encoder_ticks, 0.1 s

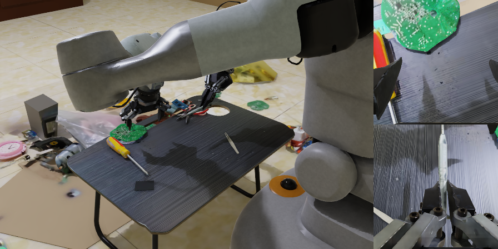R joints -25 52 -10 97 3 -31 -71, 436 -23 110, 0 67 -74, 100 0 0, 8. L joints -11 -43 61 -99 -116 37 -44, 535 128 63, 36 -17 -91, -33 -94 5, 91. Camera -274 767 658, 61 -62 -50, -71 -70 0
1759,2637,1929,3148,2083,1693,1240,8,1928,1556,2743,924,730,2471,1548,91

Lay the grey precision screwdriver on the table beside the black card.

1759,2637,1929,3148,2083,1693,1240,0,1913,1620,2758,870,883,2520,1734,92
